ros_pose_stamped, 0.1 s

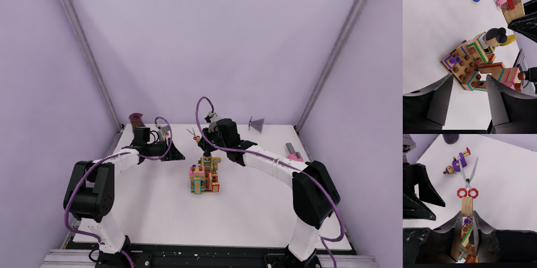R 425 30 210, 68 63 -38, 58 -78 -25, 16. L 390 127 148, 38 -86 -35, -50 -51 70, 55. Camera -126 16 825, 70 2 -71, 2 -100 -1
right_pose: {position: {x: 0.4251, y: 0.0299, z: 0.2098}, orientation: {x: -0.808, y: -0.194, z: -0.486, w: 0.272}}
right_gripper: {position: 0.0163}
left_pose: {position: {x: 0.3903, y: 0.1272, z: 0.1478}, orientation: {x: 0.813, y: -0.129, z: 0.308, w: 0.478}}
left_gripper: {position: 0.0547}

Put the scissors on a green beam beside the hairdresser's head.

right_pose: {position: {x: 0.4010, y: 0.0470, z: 0.2389}, orientation: {x: -0.781, y: -0.250, z: -0.484, w: 0.306}}
right_gripper: {position: 0.0000}
left_pose: {position: {x: 0.3884, y: 0.1163, z: 0.2175}, orientation: {x: 0.807, y: -0.010, z: 0.267, w: 0.526}}
left_gripper: {position: 0.0535}
